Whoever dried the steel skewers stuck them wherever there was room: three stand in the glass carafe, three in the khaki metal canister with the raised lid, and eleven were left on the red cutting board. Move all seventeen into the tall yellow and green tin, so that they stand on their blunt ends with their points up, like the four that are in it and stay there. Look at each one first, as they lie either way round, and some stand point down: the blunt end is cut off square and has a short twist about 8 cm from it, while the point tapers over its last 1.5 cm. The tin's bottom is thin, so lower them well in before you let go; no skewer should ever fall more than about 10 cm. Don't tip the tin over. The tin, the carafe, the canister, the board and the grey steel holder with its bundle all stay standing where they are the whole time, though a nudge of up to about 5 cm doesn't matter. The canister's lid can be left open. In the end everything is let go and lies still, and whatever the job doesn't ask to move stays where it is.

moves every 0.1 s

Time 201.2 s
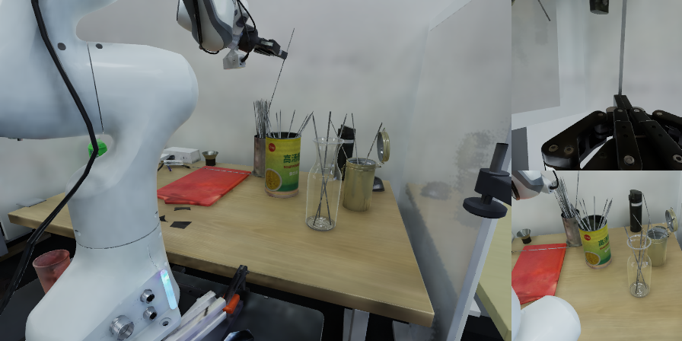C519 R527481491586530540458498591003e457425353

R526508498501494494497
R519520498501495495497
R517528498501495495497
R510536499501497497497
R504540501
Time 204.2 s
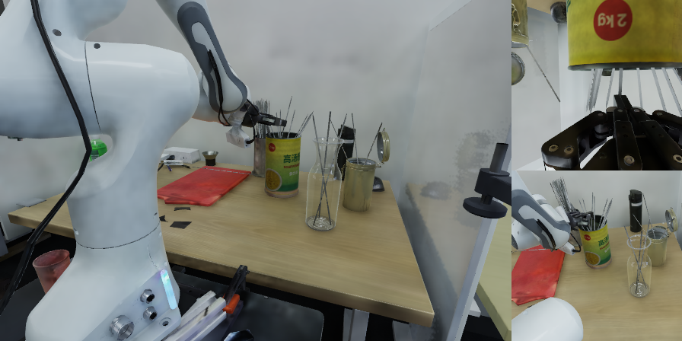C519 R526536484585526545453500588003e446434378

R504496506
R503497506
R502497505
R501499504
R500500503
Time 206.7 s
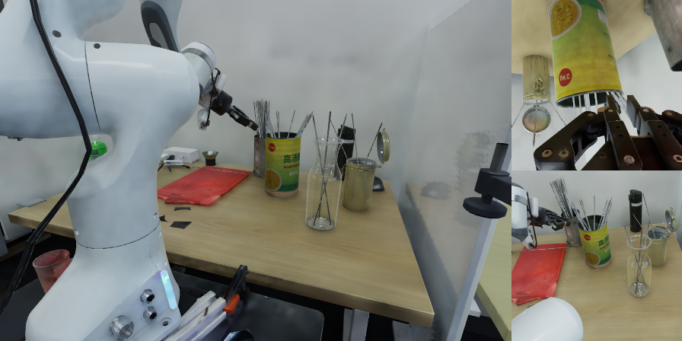C519 R500541489575561525480486597020e444433376

R478531534497507516500
R477532535498507517500
R477530534498506516500
R476530535498506516500
R475530536498507517500
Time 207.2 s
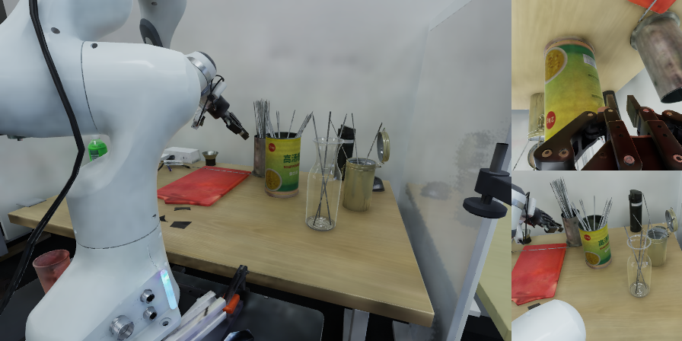C519 R491551499564575516493484599020e442441387

R477528535498507516500
R477529535498507516500
R476530535498508516500
R477528532497507515500
R475528533497507516500
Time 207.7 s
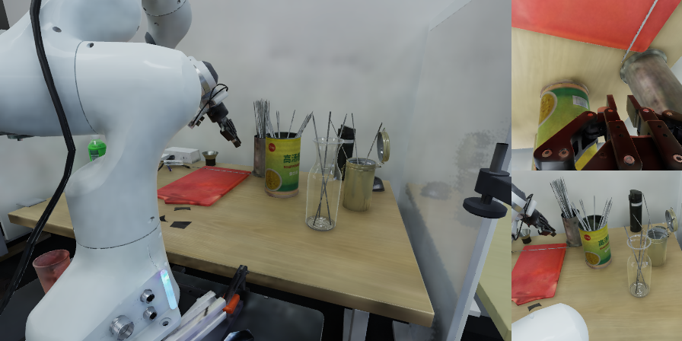C519 R483561510548587510507485599020e444450397

R474529534497508517500
R475527532497508516500
R474528534497508517500
R472529535498508517500
R473527533498507516500
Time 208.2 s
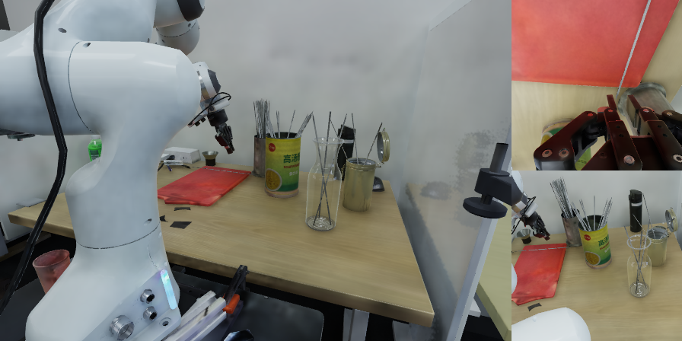C519 R474571520530595504521489597020e448462407

R473529534498507517500
R471530535498507518500
R472528534498506517500
R479532532498507518500
R485536530498507519500
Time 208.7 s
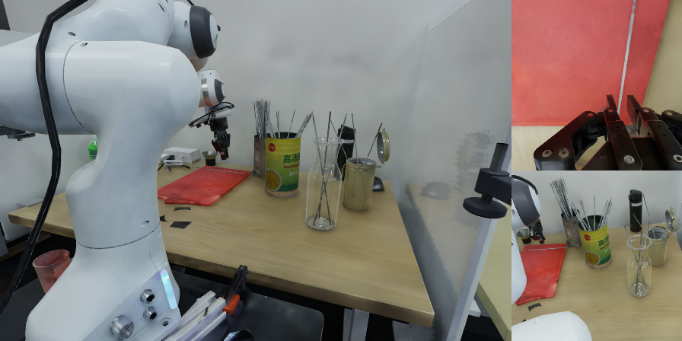C519 R467581529511599500533496594020e453478414

R490529524499505515500
R500525515500502510500
R505519507500500506500
R504514501500499504500
R502510499500498504500
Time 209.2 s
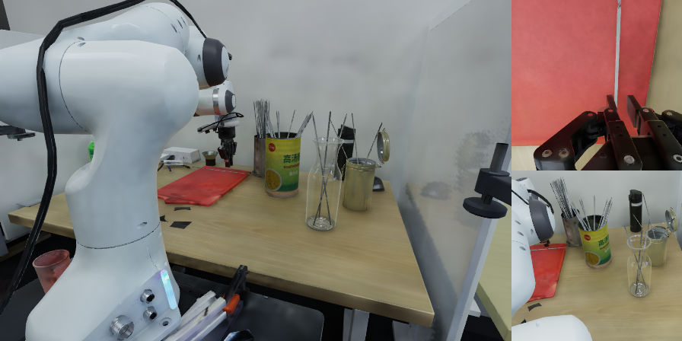C519 R471589532503600499538499592020e458491417

R500508499500498503500
R499507500500498503500
R498508500501498503500
R498508500501498503500
R498508500501498503500
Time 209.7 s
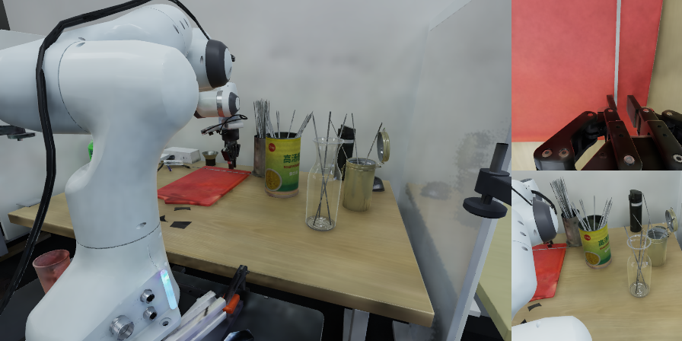C519 R475591531502600499538500592020e460492417

R498508499501498503500
R495507500501498503500
R493505500501498503500
R490504500501498503500
R489503500501498502500
R489503500501498502500
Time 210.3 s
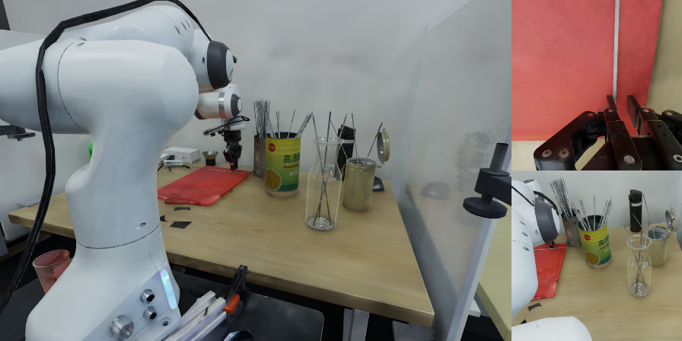C519 R476592532502600500538500592020e460493417

R490503500500498502500
R492503499
R494502499
R496501499
hold
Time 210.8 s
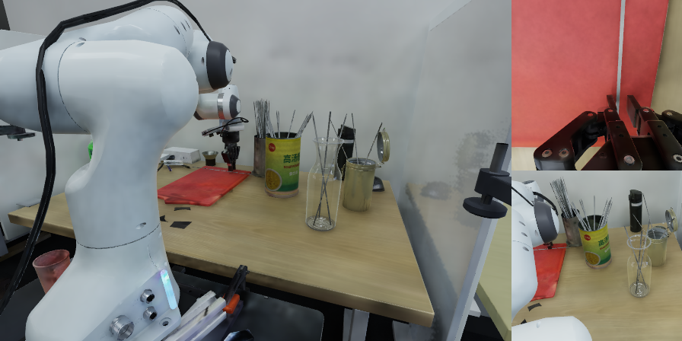C519 R474593531500600499536501593020e460493417

hold
R502499500
R503499500
R503499500
R502499500
hold
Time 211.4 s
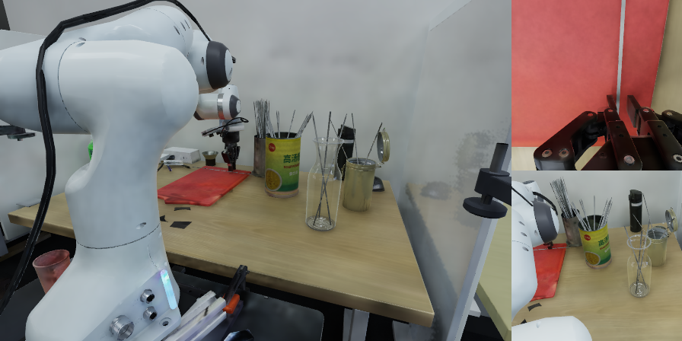C519 R474593531500600499537501593020e460493417

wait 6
R500502500
R500505500
R500506500
R500508500
R500510500
R500510501
R500510501
R500508502
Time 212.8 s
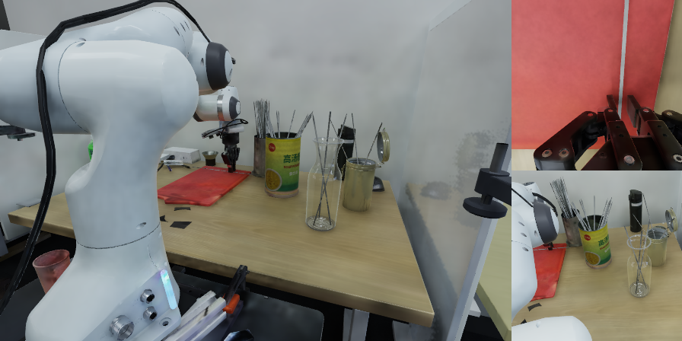C519 R474595531500600499536501593020e460493417

R500507502
R501505502
R501505502
R500505502
R500505502
R500504502
R500503502
R500503502
R500503502
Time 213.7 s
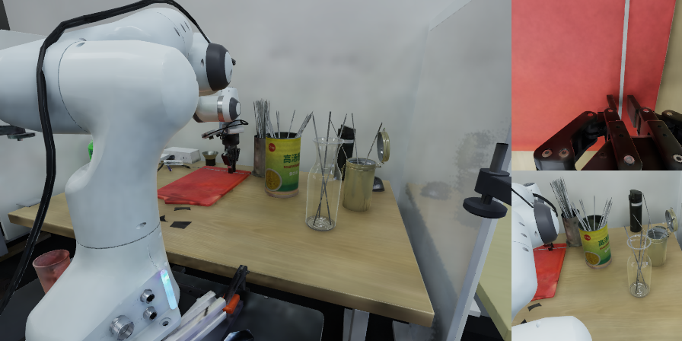C519 R474596531500600499536501593020e460494417

R500503502
R500503501
R500503501
R500503500
R500503499
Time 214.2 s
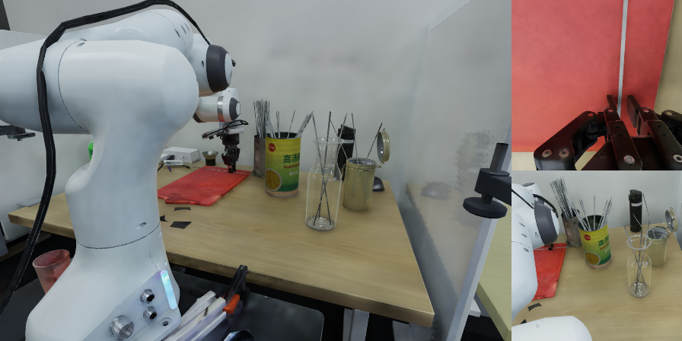C519 R474596532500600500536500593020e460495418

R500503499
R500503499
R500503499500500500480
R500503498500500500480
R497495499500500500483
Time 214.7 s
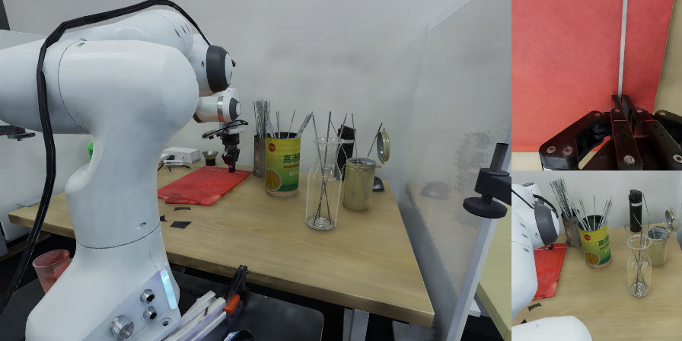C519 R474596532501600500536500593006e460495418

R493487500500500501492
R486482503
R481479505
R479477506
R480477505
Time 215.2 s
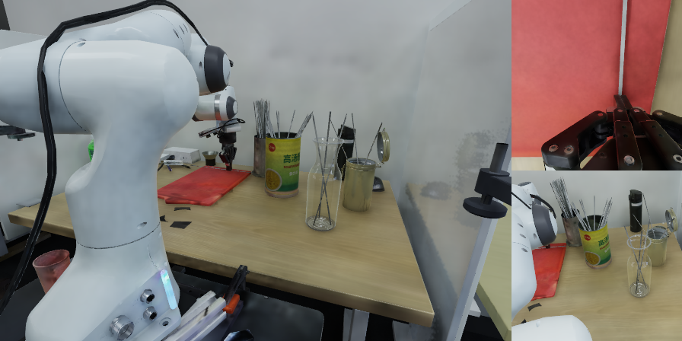C519 R470594534500600501535499594003e458495418

R483479503
R487481502
R489482501
R490483501
R490483501
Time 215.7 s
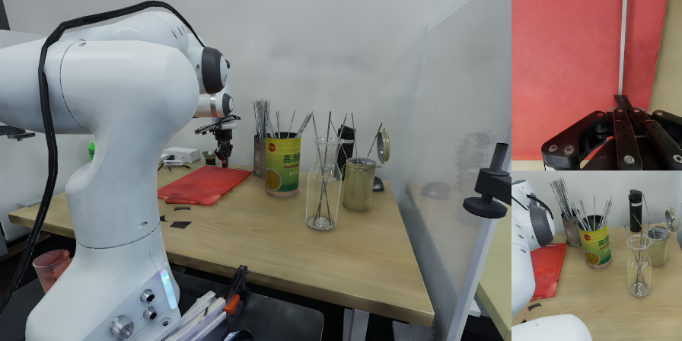C519 R466591535500600501535499594003e456496418

R490483501
R492484500
R494486499
R496487498
R497487498
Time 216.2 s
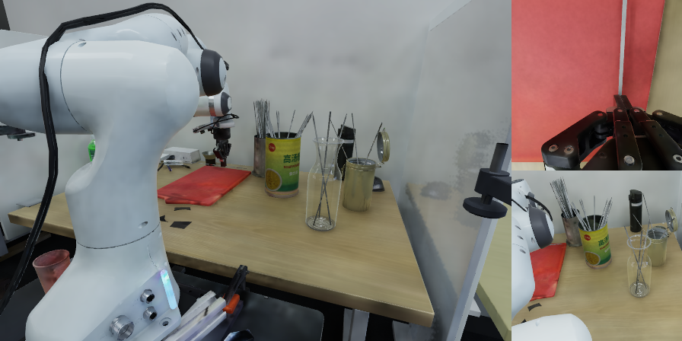C519 R464590536500600501535499594003e456497418

R497487498
R497487497
R498488498
R499491498
R500494497
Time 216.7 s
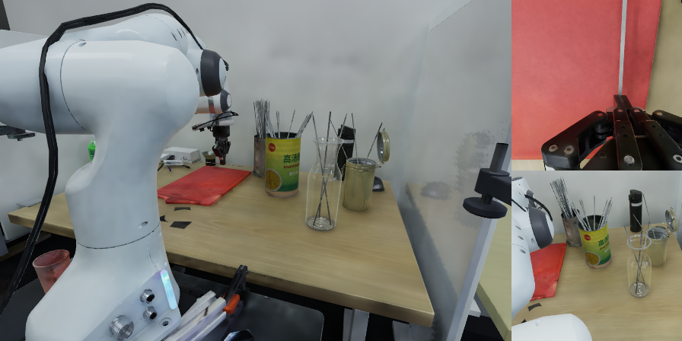C519 R463588536500600500536500593003e456497418

R501496497
R501498497
R501499497
R501500497
R501501497
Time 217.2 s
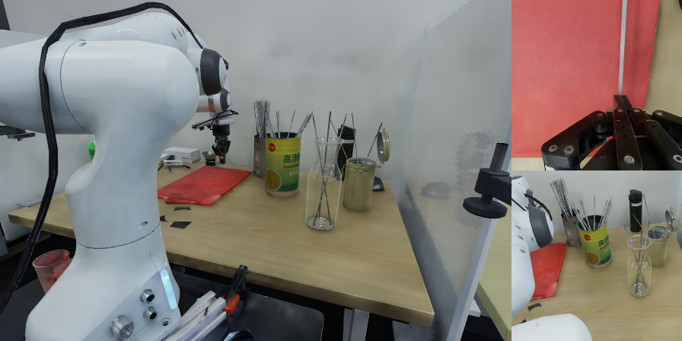C519 R463587536500600500537500593003e456496418

R501501497
R501500498
hold
hold
hold
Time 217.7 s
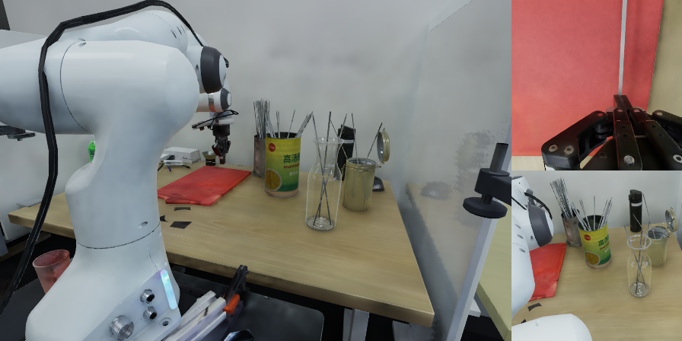C519 R463587535499600499537501593003e456495418

R501501502
R501501502
R501501502
R503479495501497494497
R505456488501494488497
R505435480501492484497
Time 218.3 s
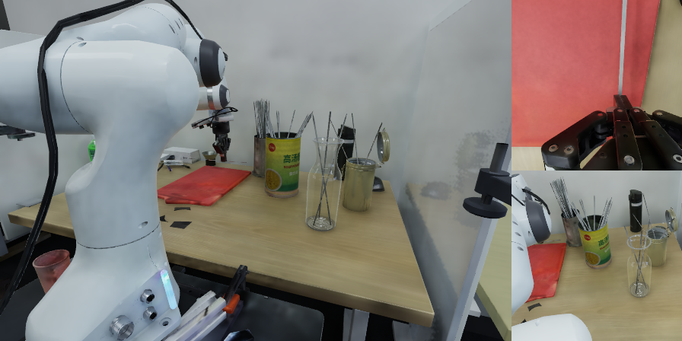C519 R465582535505600501533497594003e455489417

R504421473501491482497
R507417467500491481497
R510420464500492480497
R512423463500492480497
R512426463501492481497
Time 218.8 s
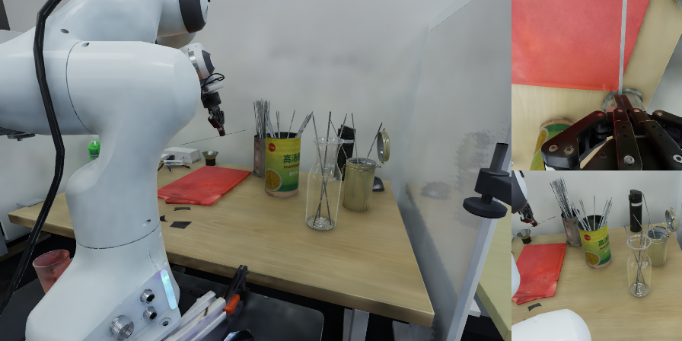C519 R466552528529596505518490598003e448463407

R513427464501492481497
R514426465501492481497
R517426466501491480497
R520426466501491480497
R525428466501491479497
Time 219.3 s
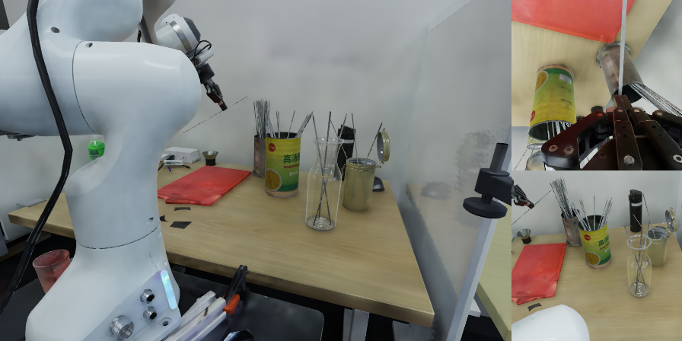C519 R471524518551585512501485599003e444445392

R529429466501491479497
R536432466501490478497
R541435466501489477497
R549441466501489477497
R553446468501488478497
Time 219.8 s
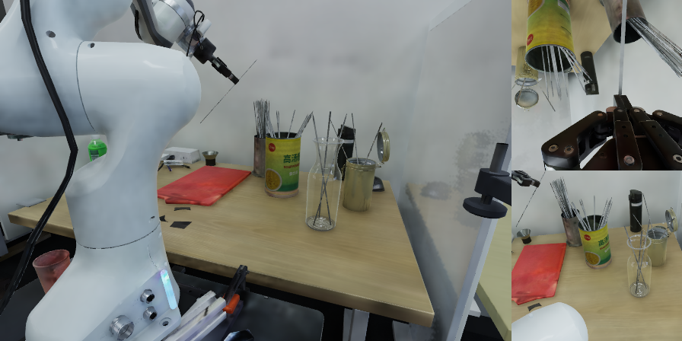C519 R486499507572566522483486598003e445433375

R551457473501489482497
R547466478501490485497
R544472481501491487497
R532480488501493491497
R534482491502494491497
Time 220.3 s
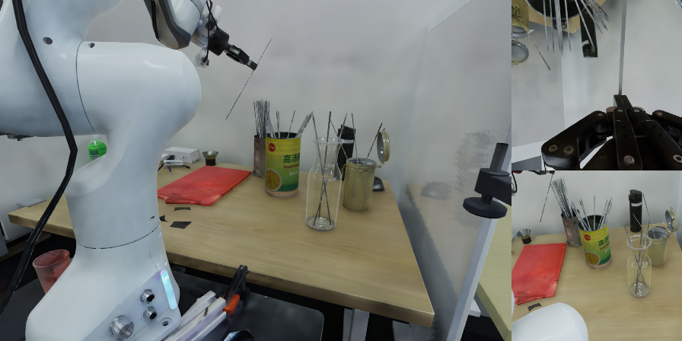C519 R501489498581550530470491595003e450427362

R538482492502494490497
R545481492503494489497
R538484494503495492497
R540485494503495492497
R543485494503495491497
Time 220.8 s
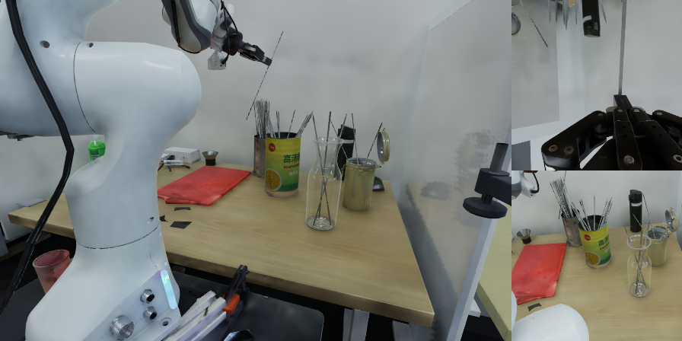C519 R514486494584539537461495592003e453425356

R548484493503495490497
R540486495502496492497
R539496494502496492497
R538505494502495491497
R538511494503495490497
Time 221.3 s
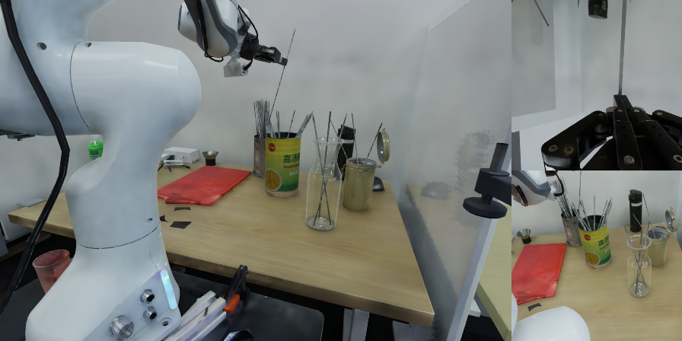C519 R527487490585529544454500589003e456424353

R529522495502497493497
R519529498502499497497
R510534502
R508524506
R507525507502502498497
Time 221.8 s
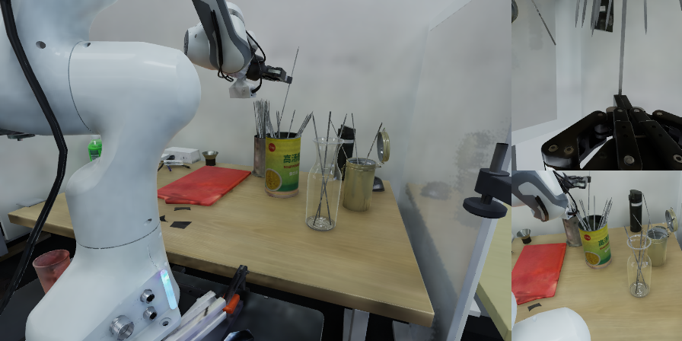C519 R530502485584527547451501587003e456425356

R506526508503502498497
R504531508503502497497
R506522508503502496497
R506523508503503496497
R505524509503503496497
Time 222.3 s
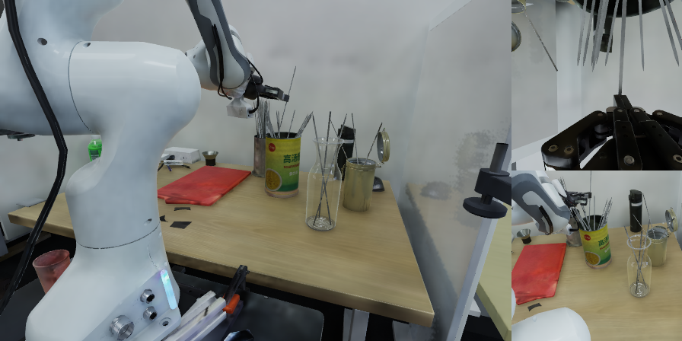C519 R527516484584528547451500587003e456427362

R504527508503503496497
R505521510503502496497
R506518510503502496497
R507513511503502495497
R507510511503502496497
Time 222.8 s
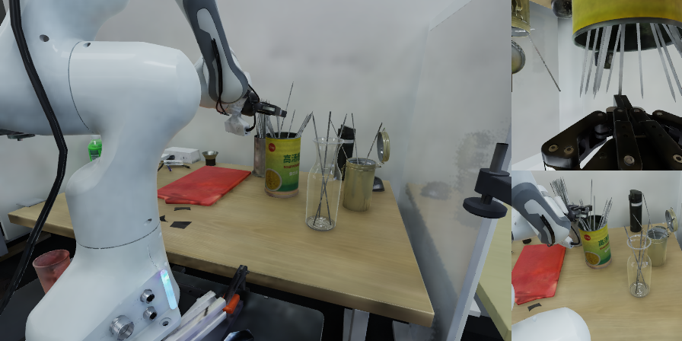C519 R526529482584529546452500587003e455429368

R507508512503502496497
R507505512503502496497
R507502512503502496497
R507500513503501495497
R507499513503501495497
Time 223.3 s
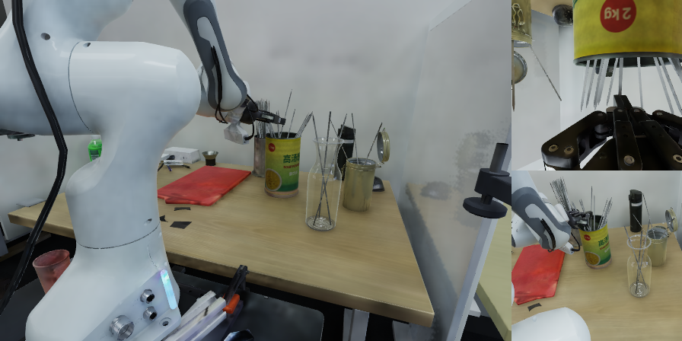C519 R525534482584529546452500588003e454431372

R507499513503501496497
R507498512503502496497
R507496513503502496497
R508493513503502496497
R508491513503501496497
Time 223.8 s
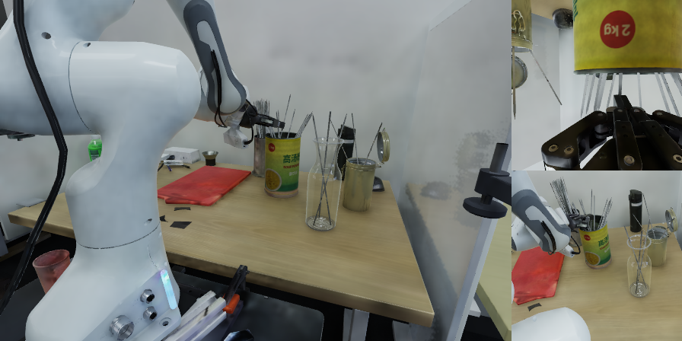C519 R524537481584528546452500588003e454432374

R509490513503501496497
R509489513503501496497
R509489513503501496497
R508490513502501496497
R506493512502501497497
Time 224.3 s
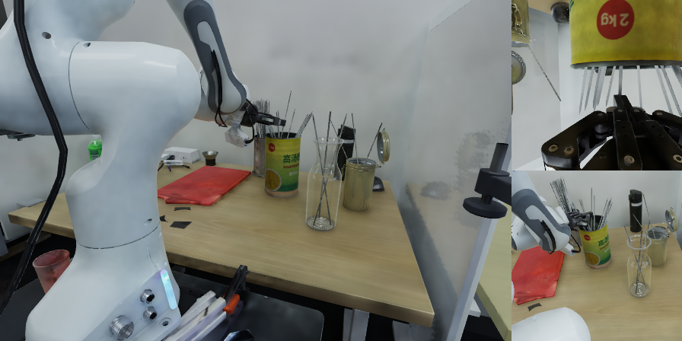C519 R526535483585525546452500588003e453432375

R505497509
R504500505
R502501501
hold
R500499498
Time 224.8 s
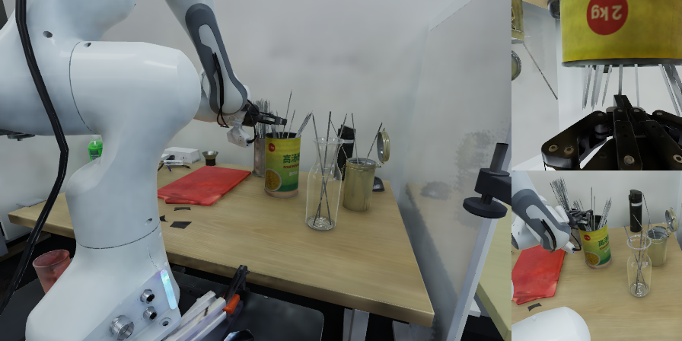C519 R527535485586524546453500588003e453433377

R500499498
R500499498
R500499498
R499499498
R499499498
R499499498
R499499498
R499499498499500501540
R498499497499500501540
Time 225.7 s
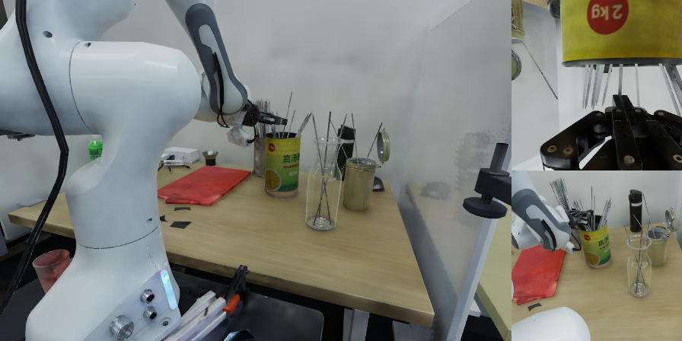C519 R527535485586524546453500588010e453433377

R488495492499501501540
R478492486499502501540
R470488475498505500537
R467484465497509500529
R467483458496511500520
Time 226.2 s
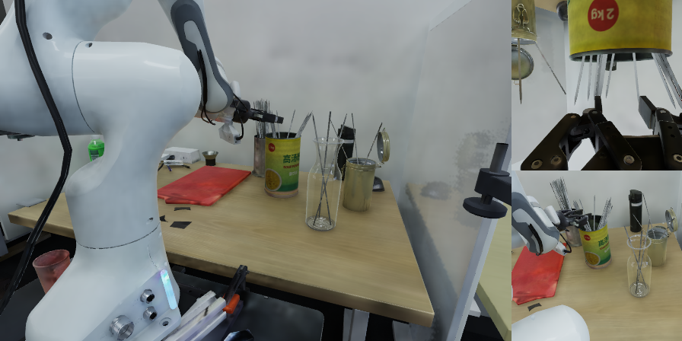C519 R519532480588525540459499591053e451431372

R476487467496508500511
R488488462496508500500
R499490456496509500500
R504491449496511501500
R502492460496508500500
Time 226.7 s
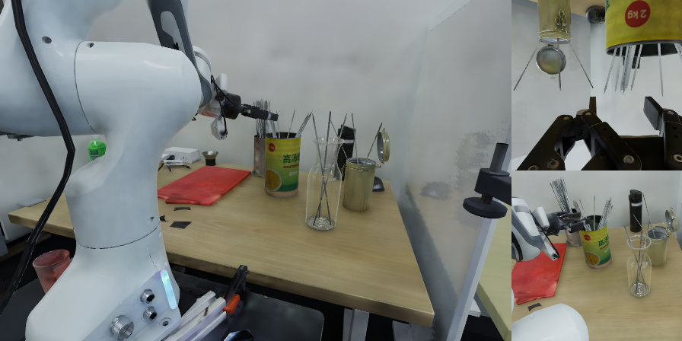C519 R516528466592527527471501596060e451427363

R503492460496508500500
R506492457496508500500
R509492452496510500500
R507493462497507500500
R509493461497507501500
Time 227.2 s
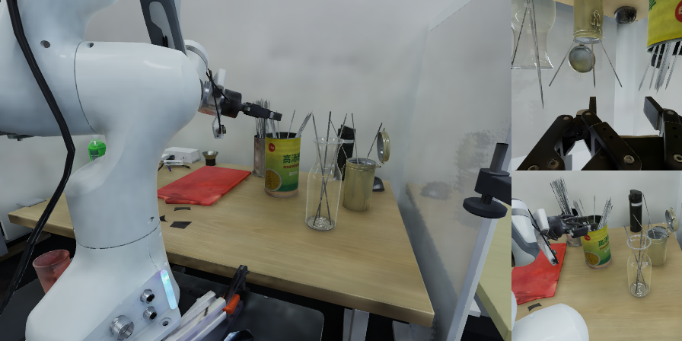C519 R519527452595528516483503598060e453425356

R512493458497508501500
R515493451497510501500
R513493461497508501500
R517495462497509501500
R522496461496510501500
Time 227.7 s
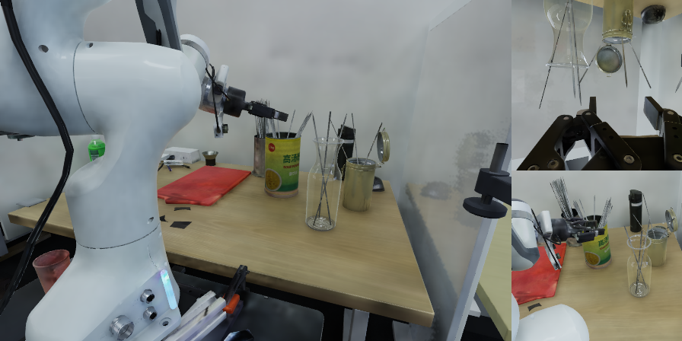C519 R523525439595529504494505600060e454424349

R526497460496511501500
R522498467497509501500
R522500477497507501500
R522501485498504501500
R523502490498503501500
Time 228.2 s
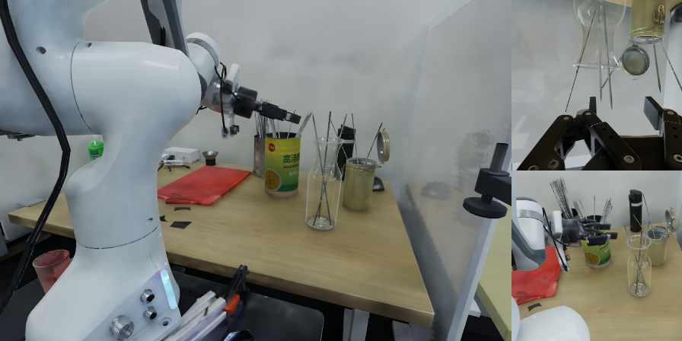C519 R531526429595530493505507600060e456423347

R522503494
R519504498
R517504502498499500500
R516504503
R516505504498499500500
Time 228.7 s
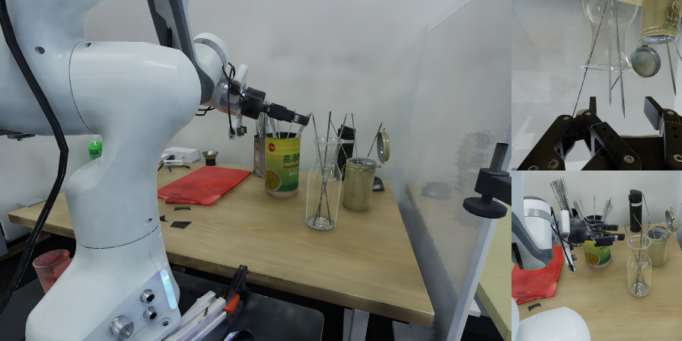C519 R535527425595531490508508599060e457423347

R516505505
R517505505
R514503507
R512502508
R510501509
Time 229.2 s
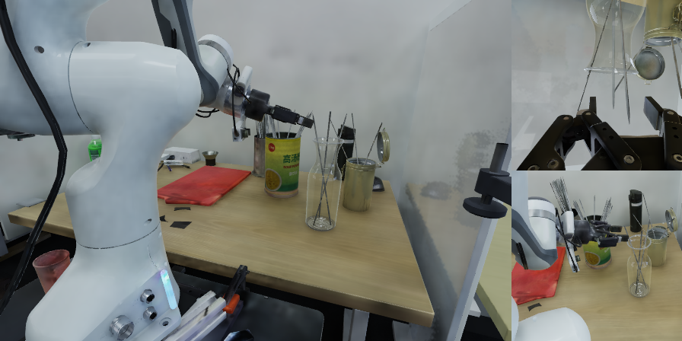C519 R537528424594531489508508599060e457424347

R509501509
R509501509
R507501507
R505501505
R502500503
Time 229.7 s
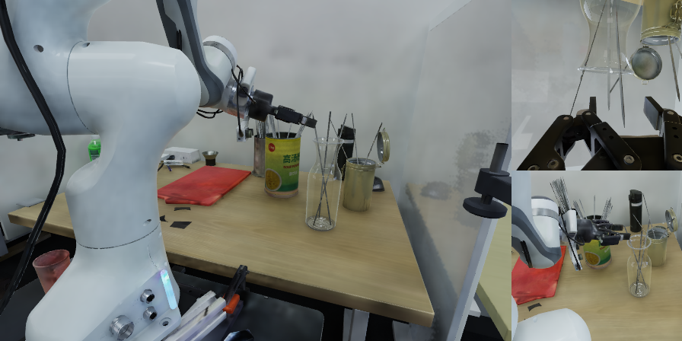C519 R540528426595531491507509599060e457424349

hold
hold
hold
hold
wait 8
R508502499499501500460
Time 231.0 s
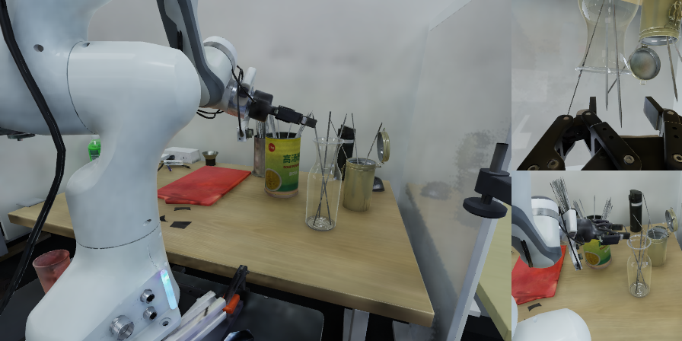C519 R540528427595531491507509599059e457424350

R517506499497501500460
R516506500497501500460
R513506502498500500460
R508505503499500500462
R505505504499500500470
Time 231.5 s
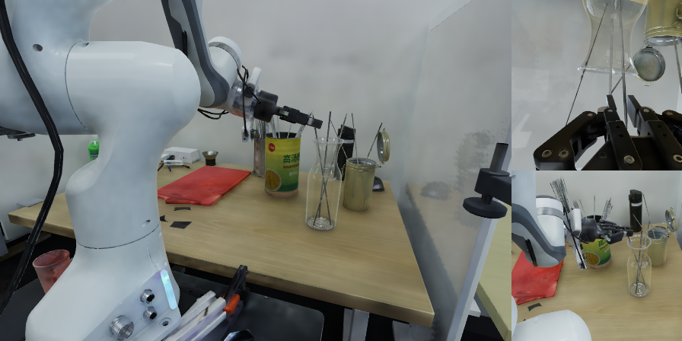C519 R543528426595531490507511599021e458424350

R504504504499500500480
R504504504499500500489
R502493504
R499483504
R494463505
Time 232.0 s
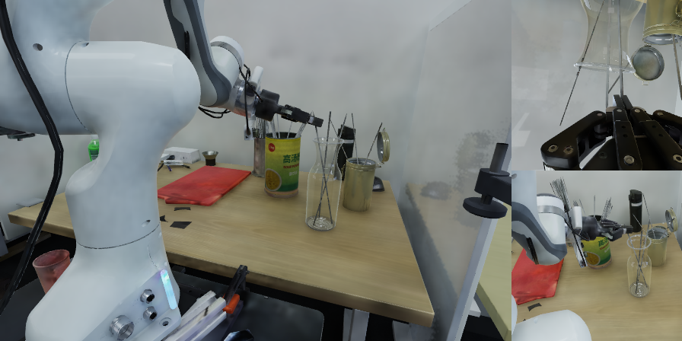C519 R544527427595531490507512599004e458424350

R490447505
R485432503
R481425500
R479423498
R480425496
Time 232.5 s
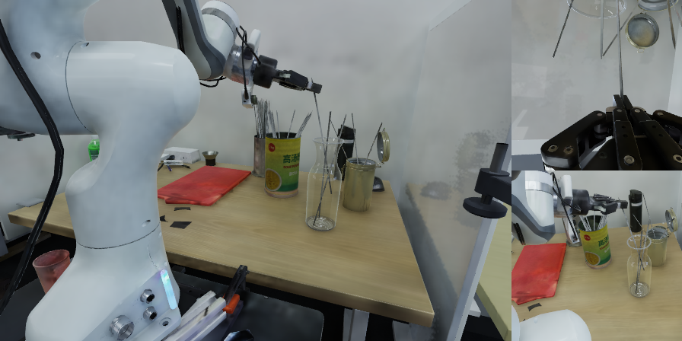C519 R542504432595530491506512599004e457423337

R482426494
R485428493
R487429492
R489429491
R490430491
